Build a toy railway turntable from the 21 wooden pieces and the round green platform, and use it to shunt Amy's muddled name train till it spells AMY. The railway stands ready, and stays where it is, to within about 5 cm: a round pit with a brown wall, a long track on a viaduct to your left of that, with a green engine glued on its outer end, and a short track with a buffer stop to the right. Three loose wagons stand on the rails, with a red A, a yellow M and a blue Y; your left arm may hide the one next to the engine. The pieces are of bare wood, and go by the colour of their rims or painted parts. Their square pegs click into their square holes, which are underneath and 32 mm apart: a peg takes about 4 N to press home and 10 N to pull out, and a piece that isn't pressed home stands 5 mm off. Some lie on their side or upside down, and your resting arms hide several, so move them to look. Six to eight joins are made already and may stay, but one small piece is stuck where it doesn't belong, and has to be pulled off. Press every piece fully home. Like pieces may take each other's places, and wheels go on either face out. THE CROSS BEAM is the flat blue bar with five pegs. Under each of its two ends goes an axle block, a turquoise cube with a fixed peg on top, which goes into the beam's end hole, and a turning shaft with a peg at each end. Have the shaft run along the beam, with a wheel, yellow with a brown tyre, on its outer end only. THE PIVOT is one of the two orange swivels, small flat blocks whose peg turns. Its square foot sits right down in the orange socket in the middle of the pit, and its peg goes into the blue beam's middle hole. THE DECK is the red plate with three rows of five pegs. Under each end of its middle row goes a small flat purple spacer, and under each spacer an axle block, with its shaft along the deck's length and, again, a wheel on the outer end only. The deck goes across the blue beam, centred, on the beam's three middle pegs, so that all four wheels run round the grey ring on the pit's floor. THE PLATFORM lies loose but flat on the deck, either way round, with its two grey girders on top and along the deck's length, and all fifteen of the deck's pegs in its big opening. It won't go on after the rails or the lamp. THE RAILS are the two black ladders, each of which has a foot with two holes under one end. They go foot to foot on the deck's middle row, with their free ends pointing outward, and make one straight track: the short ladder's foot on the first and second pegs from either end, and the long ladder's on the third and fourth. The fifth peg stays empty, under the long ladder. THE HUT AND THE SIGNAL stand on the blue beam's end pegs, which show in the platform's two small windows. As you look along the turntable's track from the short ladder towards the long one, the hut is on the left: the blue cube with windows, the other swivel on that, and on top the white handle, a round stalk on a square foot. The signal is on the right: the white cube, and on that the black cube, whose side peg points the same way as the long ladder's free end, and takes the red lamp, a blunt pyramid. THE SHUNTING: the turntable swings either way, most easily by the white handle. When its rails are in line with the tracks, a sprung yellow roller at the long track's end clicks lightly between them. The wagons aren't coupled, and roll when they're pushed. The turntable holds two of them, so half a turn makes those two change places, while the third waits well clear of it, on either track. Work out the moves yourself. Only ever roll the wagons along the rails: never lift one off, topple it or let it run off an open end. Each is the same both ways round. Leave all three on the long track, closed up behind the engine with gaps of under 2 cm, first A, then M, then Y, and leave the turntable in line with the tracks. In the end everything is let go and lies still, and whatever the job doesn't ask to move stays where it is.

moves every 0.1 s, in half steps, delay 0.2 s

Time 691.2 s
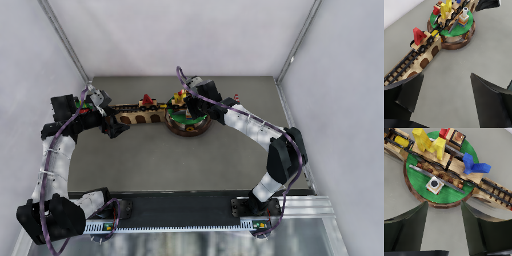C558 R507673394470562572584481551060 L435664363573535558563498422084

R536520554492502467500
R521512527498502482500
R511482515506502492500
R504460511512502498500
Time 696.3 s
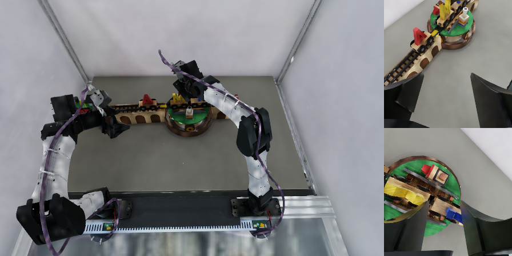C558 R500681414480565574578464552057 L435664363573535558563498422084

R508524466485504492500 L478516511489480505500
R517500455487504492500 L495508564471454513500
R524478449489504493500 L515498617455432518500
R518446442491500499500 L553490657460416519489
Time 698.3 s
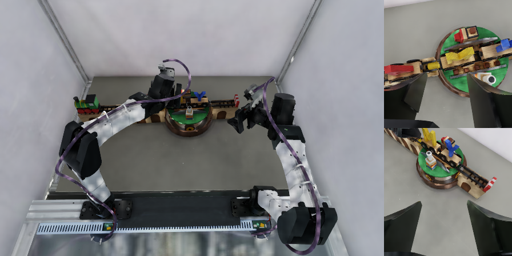C558 R543662367435534568571495570083 L475677402512553584599500486070

R492528496494492502500 L496490508503496497500
R494528495492494502500 L497494503
R497520497494496502500
R499510498
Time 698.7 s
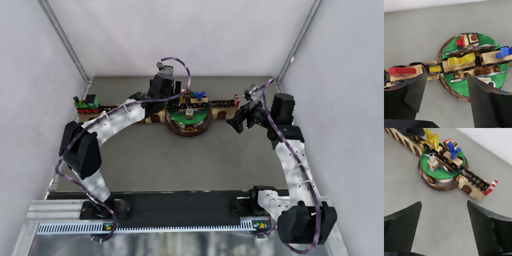C558 R542663367433533566569497572083 L475675403511550586599498489070

hold
hold
hold
hold
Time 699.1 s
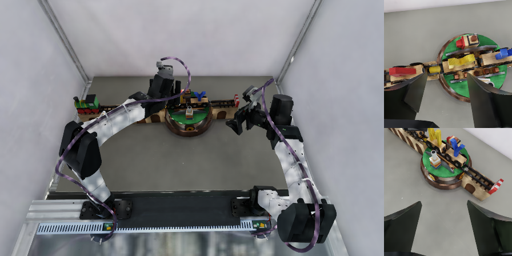C558 R541665367432534565568498573083 L475675403511550586599498489070

L512502498496502501500
L521500500494502502500
L525502501492500502500
L525516499489500504500
L525530492485502507500
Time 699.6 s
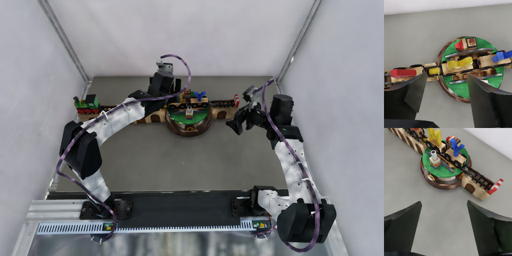C558 R542665367432534565568498573083 L476671405511548587599496489070

L522534489483502507500
L522530489485502507500
L522526489487500506500
L517526488487500506500
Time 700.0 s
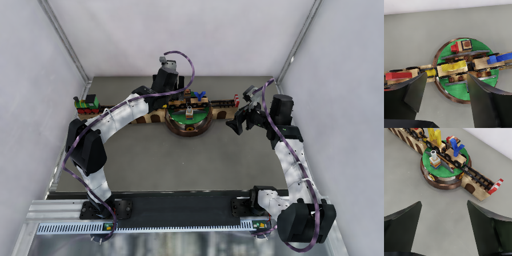C558 R542665367432534565568498573083 L479671405511551585599496489070

L511528488489500505500
L505528490492500507500
L503528489492500507500
L503526491494502506500
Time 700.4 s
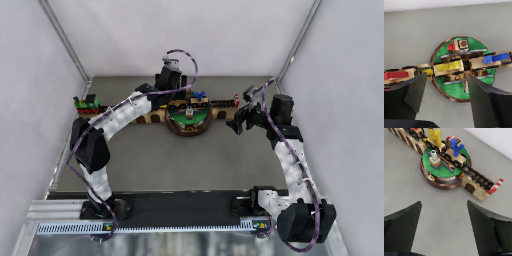C558 R542665367432534565568498573083 L481671405511553584599496489070

L503526491494502506500
L504522492495502504500
L502518493495500504500
L501514496
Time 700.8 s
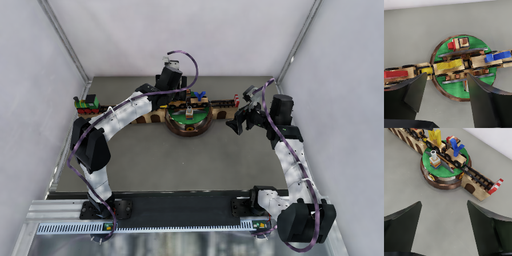C558 R542665367432534565568498573083 L482673404511555583599497489070

L499510496
L497504499
hold
hold
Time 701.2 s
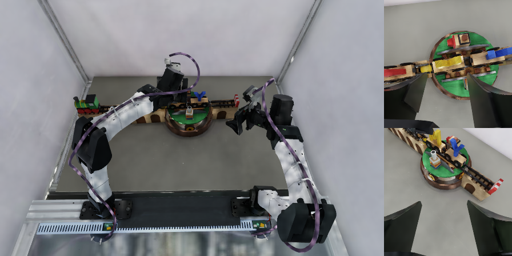C558 R542665367432534565568498573083 L482675404510556582599498489070

hold
R503490530480506489494 L504518520504502499500
R506480561461514481494 L512536538505502496500
R500468582459514477474 L510550547
R493482580461510476478 L510558551502502499500
R494510554464508478464 L503552545
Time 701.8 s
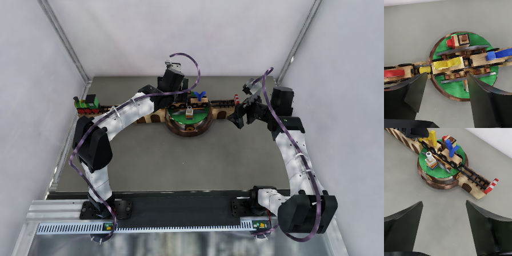C558 R542659377436543564571501570073 L483678406510556582599498489070

R493506544470508476479 L499538544
R490514547473506475465 L498518534503506497490
R486528548473506473479 L498506526503506497490
R485548553470506470467 L488500516504508499493
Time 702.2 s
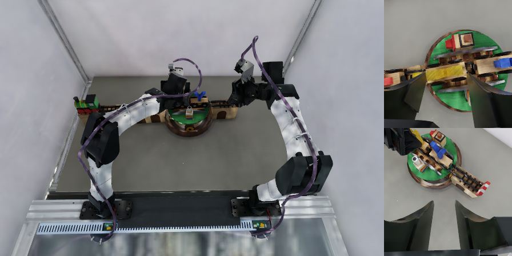C558 R541660388444558559574504567033 L483687410508557582600499491068

R484560557470506465481 L481498514504508499500
R474586565469504461489 L466498511504508499500
R466608567468502458500 L452490509506506498500
R460612554473500460500 L444480507506504498500
